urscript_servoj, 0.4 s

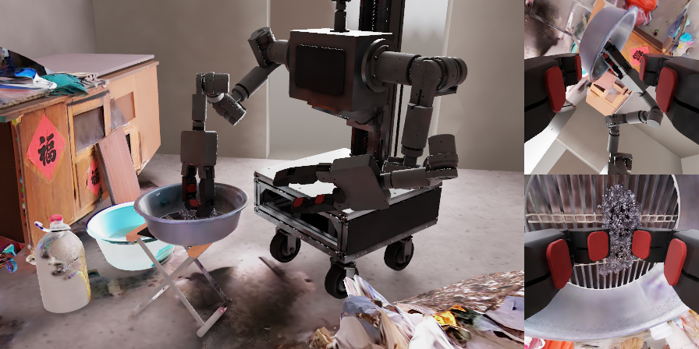R joints 152 -99 38 65 41 -94 57, 603 -114 363, 19 21 -96, 1 98 21, 3. L joints -91 -94 51 -122 -78 112 -57, 469 208 517, 41 -87 -29, 53 -3 85, 106. Torso joints 144. Base. Camera 1348 1251 1071, -56 -75 -34, -80 60 0
servoj([2.6485, -1.7258, 0.6604, 1.1395, 0.7217, -1.6467, 0.9887]) # right
rq_move(248) # right
servoj([-1.5868, -1.6471, 0.8826, -2.1330, -1.3677, 1.9616, -0.9963]) # left
rq_move(0) # left
set_torso([0.144])
set_base([0.000, 0.000, 0.0000])

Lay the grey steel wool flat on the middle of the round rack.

servoj([2.6485, -1.7263, 0.6609, 1.1402, 0.7205, -1.6458, 0.9887]) # right
rq_move(43) # right
set_base([0.000, 0.000, -0.0003])
